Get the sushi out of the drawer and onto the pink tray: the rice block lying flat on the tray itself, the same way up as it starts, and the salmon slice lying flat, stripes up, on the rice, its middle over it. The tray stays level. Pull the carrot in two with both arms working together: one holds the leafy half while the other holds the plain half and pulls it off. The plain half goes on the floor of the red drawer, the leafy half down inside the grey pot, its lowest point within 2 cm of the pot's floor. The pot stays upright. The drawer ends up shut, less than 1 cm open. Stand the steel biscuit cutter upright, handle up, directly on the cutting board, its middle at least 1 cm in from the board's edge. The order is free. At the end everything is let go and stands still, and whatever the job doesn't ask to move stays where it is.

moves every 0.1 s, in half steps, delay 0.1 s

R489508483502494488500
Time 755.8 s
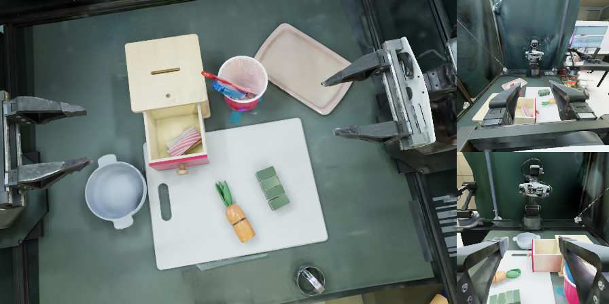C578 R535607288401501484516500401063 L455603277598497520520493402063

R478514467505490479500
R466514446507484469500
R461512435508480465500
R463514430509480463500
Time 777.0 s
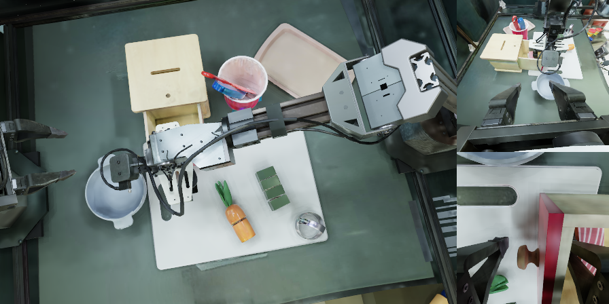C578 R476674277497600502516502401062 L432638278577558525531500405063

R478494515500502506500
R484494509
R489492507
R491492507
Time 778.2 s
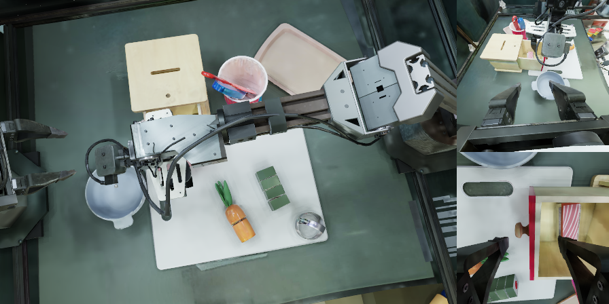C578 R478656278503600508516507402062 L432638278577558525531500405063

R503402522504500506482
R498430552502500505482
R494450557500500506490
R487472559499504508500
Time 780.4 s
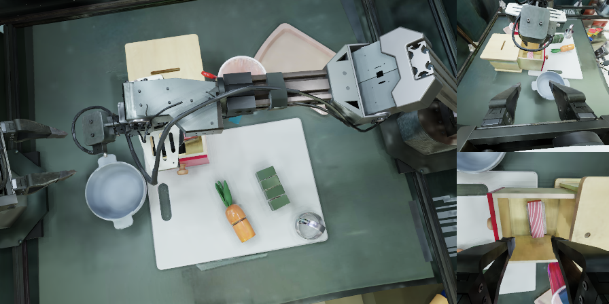C578 R475650290500599511516511402045 L432638278577558525531500405063

hold
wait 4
R501522504
R502546507502500501500
R503558510504500501500
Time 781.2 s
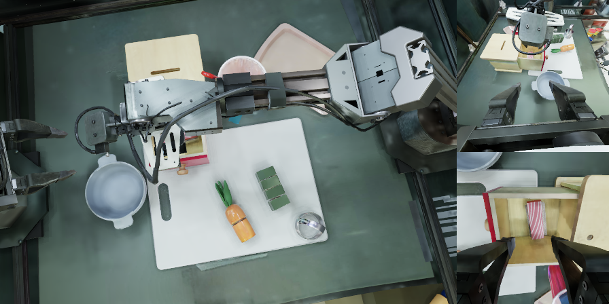C578 R475655291501599511516510402045 L432638278577558525531500405063

R502552511
R501526509
R497516508502500505500
R499516504
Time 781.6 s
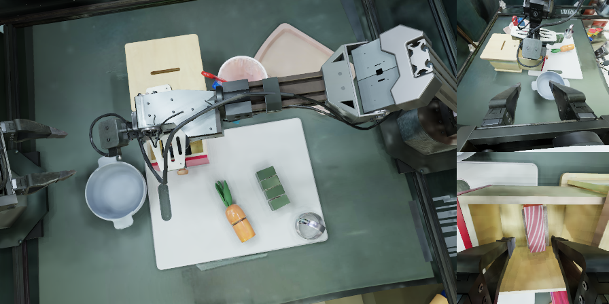C578 R476664293501599512517512402045 L432638278577558525531500405063

R497514501
R497512501
R497512501
R498512499
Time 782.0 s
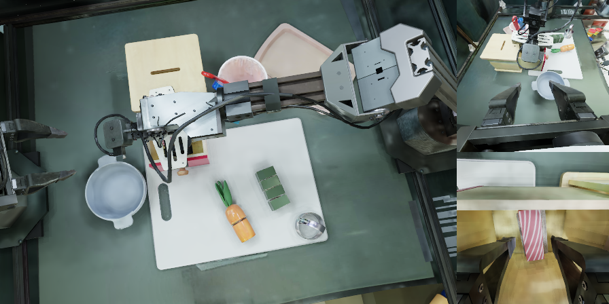C578 R476668294500599513517513402044 L432638278577558525531500405063

R501512498
R500512500
R500514500
R498514499
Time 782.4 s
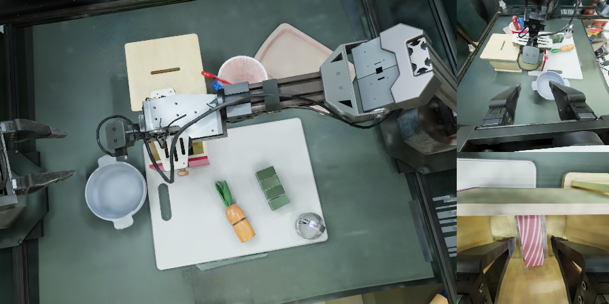C578 R475670294499599513517513402044 L432638278577558525531500405063

R500512500
R500510500
R502510501
R502510501
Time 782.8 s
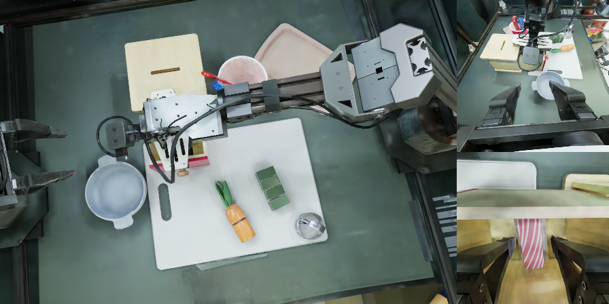C578 R475671294498599513517513402044 L432638278577558525531500405063

R502510501
R503510499
R502508501
R502510501
R503508499
R502506501
R502506501
R503506499
R502504501
R503506499
R503504499
R502504501
R503506499
R501504498
R501504498
R501504498
R500506500
R501504498
R502504501
R502504501
R500504500500502500494
R503508499501502498494
R501504498501500498488
R500502500500500500488
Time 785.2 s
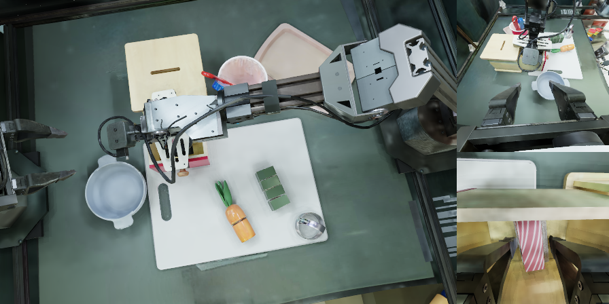C578 R475672294499599513516513402039 L432638278577558525531500405063

R499504497500500500488
R501502498500500500494
R501502498500500500494
R501502498500500500494
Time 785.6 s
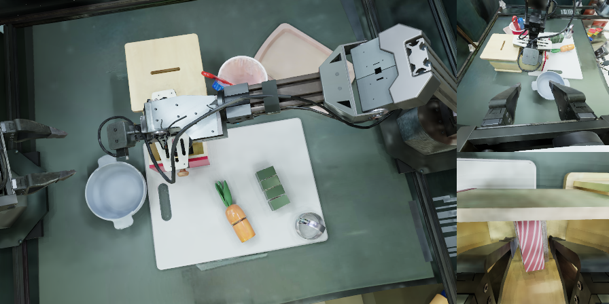C578 R475672294499599513516513402039 L432638278577558525531500405063

R500480494500500500504
R501454492
R500430487
R493406485
R490392481500498506500 L505498498490494503500
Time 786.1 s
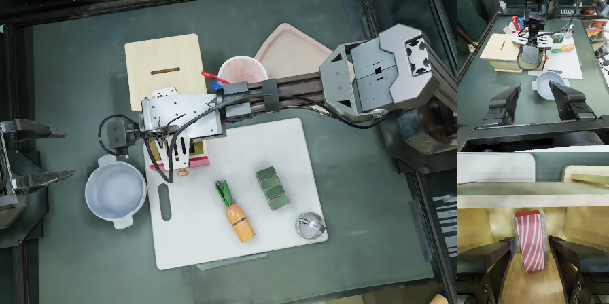C578 R477667294503599513515513402039 L432638278577558525531500405063

R487384478499498508500 L511492493482488504500
R488402479499496508500 L512492491483490505500
R496404482499496508500 L515490488483490505500
R503398484499496508500 L514490490479486505500
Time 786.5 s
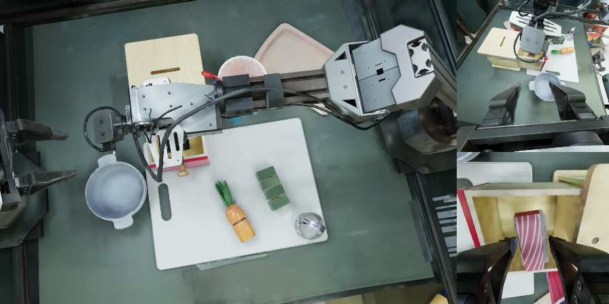C578 R476654293503599513515513402039 L434637278574563525539490408063

R507396487499498508500 L515488488479488505500
R529408491499498508500 L515488488476488506500
R553424493499496508500 L517488489475484506500
R561438496500496506500 L517488489475484504500
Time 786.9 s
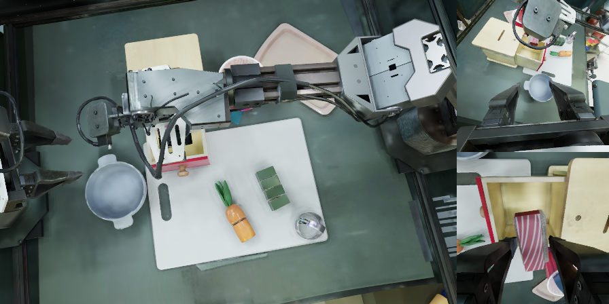C578 R481643293502599513515513402039 L437635276570569522547479415063

R570460495500496506500 L517488489477484505500
R578478496 L517488487476486506500
R582484497 L518488485476486506500
R553486495 L512492489484490503500
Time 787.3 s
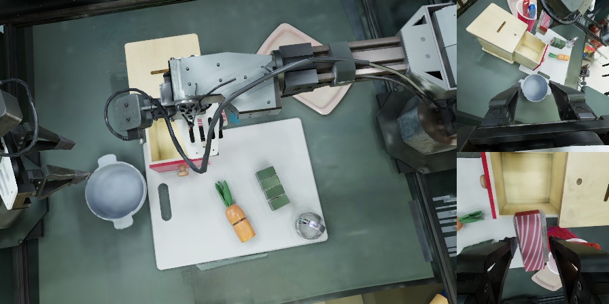C578 R495639294501599513515513402039 L440634274565574518557469424063

R552490497 L512492489484488503500
R565496502499496502500 L515492488483486505500
R579494505 L518490485478484507500
R552492502 L510492489485490505500
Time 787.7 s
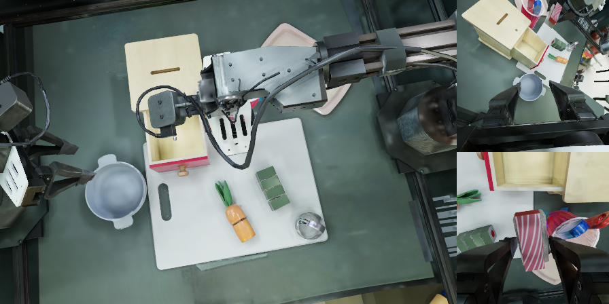C578 R506640295500599513516513402039 L442633273561578516565463433063

R552496510499492502500 L512492489486488504500
R562500518499486502500 L515492486483484505500
R572502525499484502500 L519492483480484508500
R546500521501490503500 L513492488488490504500
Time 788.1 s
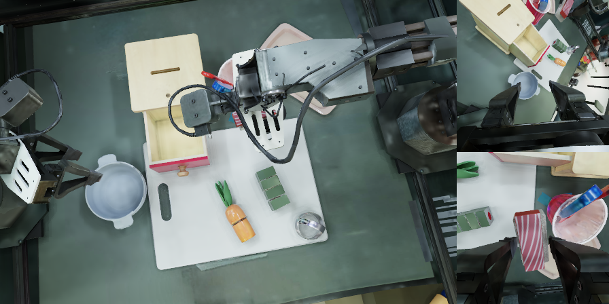C578 R517640298499599513523513404039 L445632271556581513572459444063

R543504528499484502500 L515494488487488506500
R551506537500474500500 L518492485483484507500
R552506544500476500500 L519492483482484509500
R552508550499472502500 L522492480480480510500
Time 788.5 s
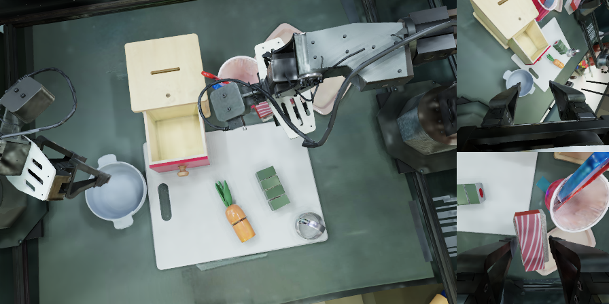C578 R525641304497599513535513407039 L448631269552585511579457456063

R550510556499466502500 L527492478477474511500
R535510540500476500500 L519494481485482507500
R536510542500474500500 L520494480484482509500
R541514546500466500500 L524494479481476512500
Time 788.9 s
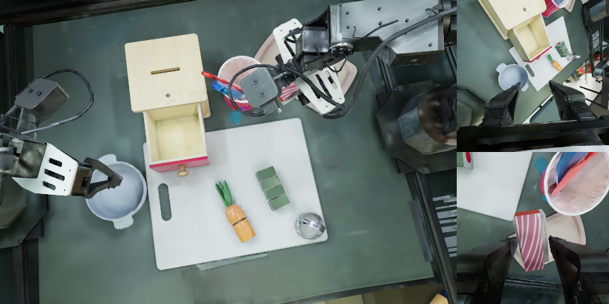C578 R533642312494599511552513416039 L452631267545589508587458473063

R533510539500476500500 L519496481486482510500
R534514542498478499500 L518496479487482508500
R540522544498470499500 L523496478484476509500
R537522541499476497500 L519496481486480510500
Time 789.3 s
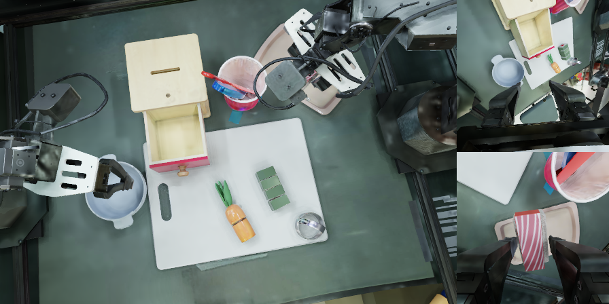C578 R540644320491599510568513428039 L456631264538592505592463491063

R533536539498486499500 L518496479488480511500
R530552534498486499500 L519498477487478512500
R527554531498488499500 L519498477488480511500
R524560528 L521500478488478511500
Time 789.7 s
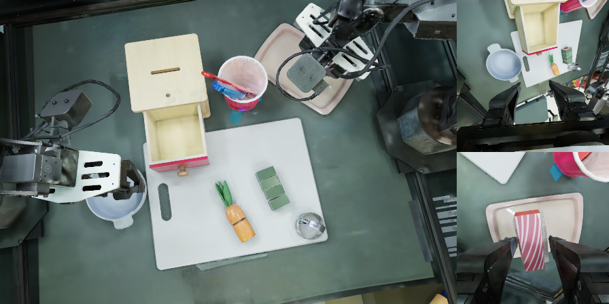C578 R545651327490599509574513434039 L460632261530595502595470507063

R521572524 L524500475487472512500
R517564517 L517500476490478511500
R517566517 L518500473490478511500
R519570517 L520502473489474513500
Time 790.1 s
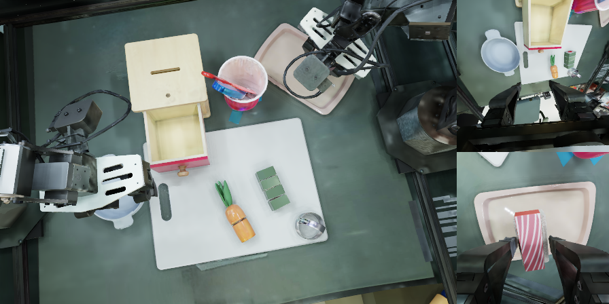C578 R548660331489599509575514435039 L464634258523597500594478525063

R516558514 L515502476492480512500
R511550506 L518504474491478514500
R507544498 L520506473490472516500
R505534498 L513504475492480510500
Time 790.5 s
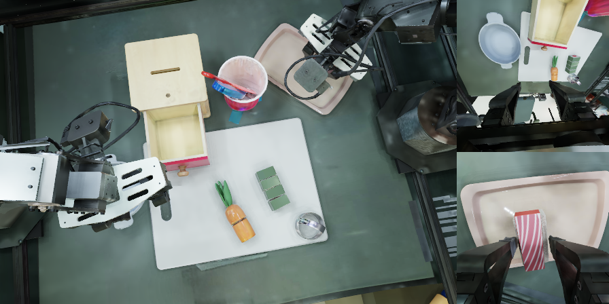C578 R550668333489599509574514435039 L468636254514599497590488542063

R505526498 L506508483494490504500
R505524498 L500512489
R505524498 L498514493497498501500
R505520498 L494516494
